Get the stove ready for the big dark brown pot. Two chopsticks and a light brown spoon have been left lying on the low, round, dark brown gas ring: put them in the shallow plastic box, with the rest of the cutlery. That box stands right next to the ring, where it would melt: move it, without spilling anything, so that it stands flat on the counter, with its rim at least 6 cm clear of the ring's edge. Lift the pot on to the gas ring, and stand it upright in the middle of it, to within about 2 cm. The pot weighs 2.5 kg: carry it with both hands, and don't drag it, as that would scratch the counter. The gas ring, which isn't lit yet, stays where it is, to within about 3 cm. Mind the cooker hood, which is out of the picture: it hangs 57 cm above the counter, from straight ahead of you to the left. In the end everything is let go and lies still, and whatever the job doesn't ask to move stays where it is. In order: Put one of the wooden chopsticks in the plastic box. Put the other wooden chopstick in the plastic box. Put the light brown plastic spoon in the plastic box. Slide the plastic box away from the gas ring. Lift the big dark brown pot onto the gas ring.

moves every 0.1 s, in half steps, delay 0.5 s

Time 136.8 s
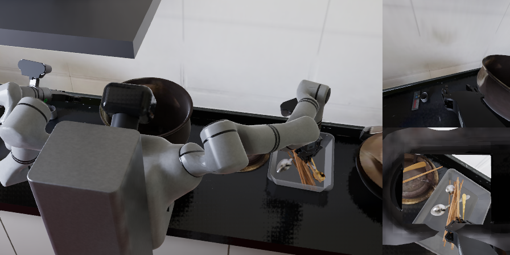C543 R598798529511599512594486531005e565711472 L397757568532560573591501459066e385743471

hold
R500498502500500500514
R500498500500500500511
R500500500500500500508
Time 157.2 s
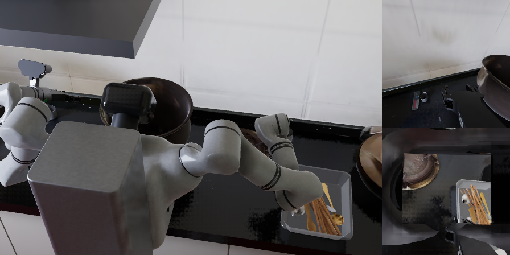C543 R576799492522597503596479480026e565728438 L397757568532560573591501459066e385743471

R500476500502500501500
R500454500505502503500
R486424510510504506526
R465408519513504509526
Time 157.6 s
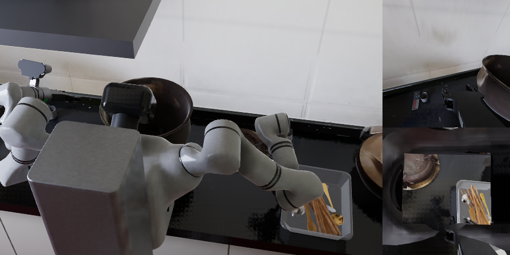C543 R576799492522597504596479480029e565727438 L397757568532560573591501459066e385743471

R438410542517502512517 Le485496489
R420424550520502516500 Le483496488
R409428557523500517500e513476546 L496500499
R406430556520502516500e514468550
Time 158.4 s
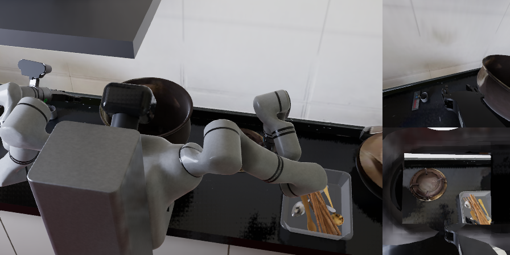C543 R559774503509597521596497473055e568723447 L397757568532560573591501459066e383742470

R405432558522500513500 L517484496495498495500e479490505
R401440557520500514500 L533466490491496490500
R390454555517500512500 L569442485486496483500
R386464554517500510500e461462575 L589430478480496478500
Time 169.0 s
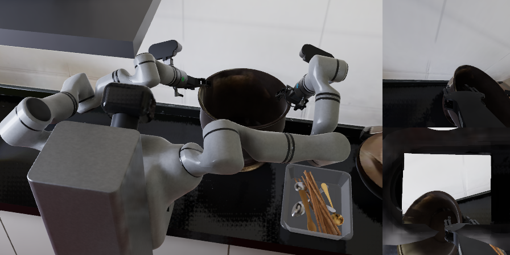C543 R579740538488581557590534472055e579700446 L505739560545566560589465471055e421712512

R504502493 L488500501
hold
hold
hold
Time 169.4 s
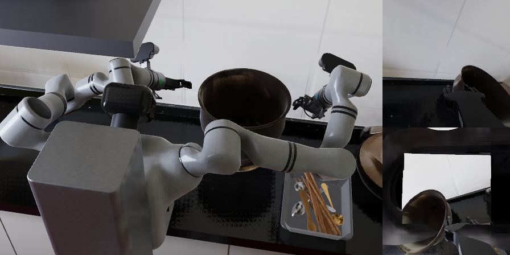C543 R588738526489579560590534472055e580700436 L490738557545563563589466471055e410714513

hold
hold
hold
hold
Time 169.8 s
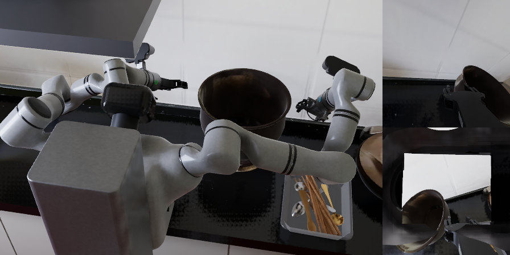C543 R589738525490579560590534471055e580700434 L489738557545563564589466471055e408715513

hold
hold
hold
hold
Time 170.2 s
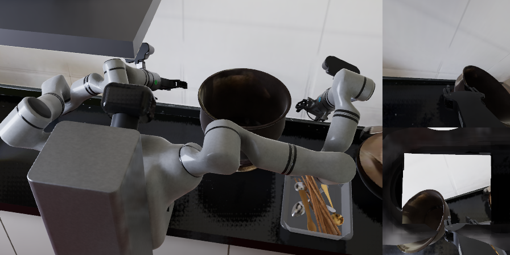C543 R589738525489579560590534471055e580700434 L489738557545563564589466471055e408715513

hold
hold
hold
hold
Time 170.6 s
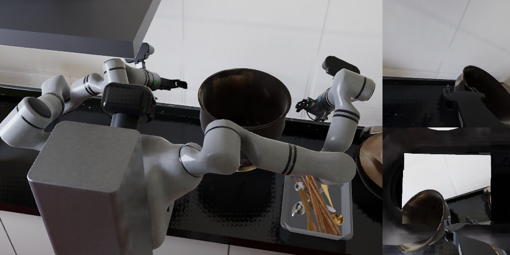C543 R589738525489579560590534471055e580700434 L489738557545563564589466471055e408715513

hold
hold
hold
hold
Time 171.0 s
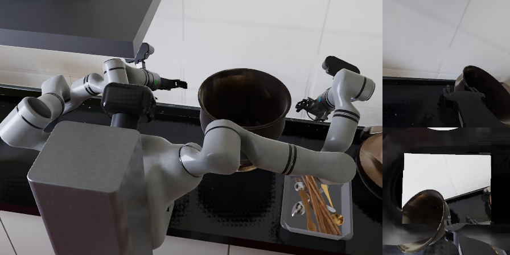C543 R589738525489579560590534471055e580700434 L489738557545563564589466471055e408715513

done
